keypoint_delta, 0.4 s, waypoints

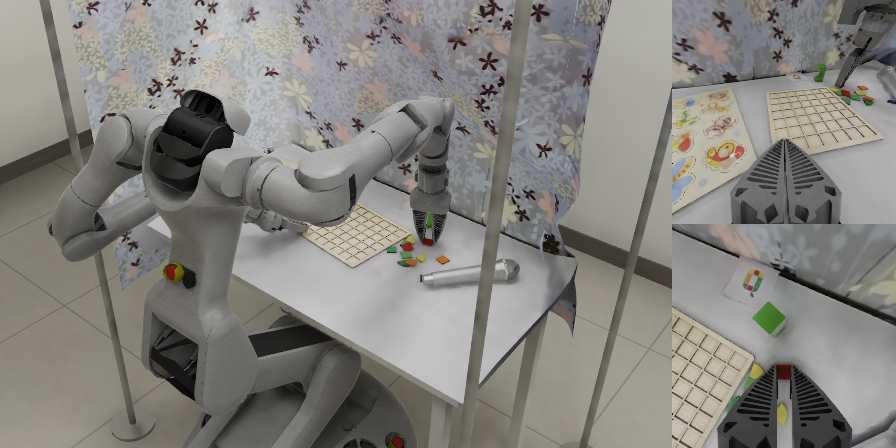R 245 1217 1714, 4 99 13, 96 0 -29, 22. L -86 1215 1760, 67 61 42, 53 0 -85, 0. Camera 1234, 0 56 83, 100 0 0

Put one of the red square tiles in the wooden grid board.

R465483503503499498496499503 L500500500
